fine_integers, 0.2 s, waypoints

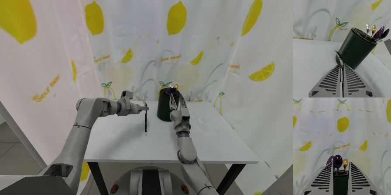R 401 -160 231, 93 -2 36, -2 -100 0, 46. L 407 23 128, 62 -62 -48, -48 -78 40, 5. Base. Camera -238 25 592, 86 0 -50, 0 -100 0
40066,-16039,23089,17653,-166,25832,4644,40728,2273,12819,22512,-3573,10931,536,0,0,0

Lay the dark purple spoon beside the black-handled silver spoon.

40762,-15504,23246,17285,-146,26115,4764,40659,2306,10134,23065,-2938,9311,173,-28,0,0
